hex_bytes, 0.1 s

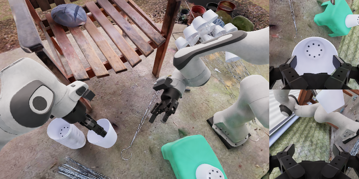R 92 602 177, -52 0 -85, -42 87 25, 85. L -137 562 133, 46 85 -26, 69 -53 -50, 80. Camera 969, 0 88 48, 100 0 0

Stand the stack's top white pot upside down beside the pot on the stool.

80080080080080080000183F85E84B76C86C77E0F0
